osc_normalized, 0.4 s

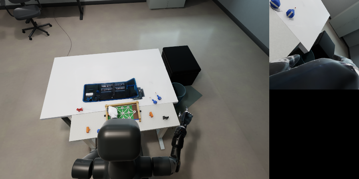R 451 -498 139, 92 13 -36, 37 -55 75, 61, tips -34 77 169, -36 155 179, -33 94 115, -52 94 112, -70 99 108. L 477 138 47, 26 46 -85, 96 -18 20, 29, tips 3 90 164, 5 143 177, 14 99 111, 32 102 111, 50 107 111. Camera -87 -48 1237, 57 -3 -82, -3 -100 2

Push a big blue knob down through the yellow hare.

[0.092, 0.140, -0.062, 0.120, 0.065, 0.055, -0.30, 0.000, 0.000, 0.000, 0.000, 0.000, 0.000, 0.000, 0.000, 0.000, 0.000, 0.000, 0.000, 0.000, 0.000, 0.000, -0.046, -0.026, 0.140, -0.015, -0.013, 0.001, 0.21, 0.000, 0.000, 0.000, 0.000, 0.000, 0.000, 0.000, 0.000, 0.000, 0.000, 0.000, 0.000, 0.000, 0.000, 0.000]
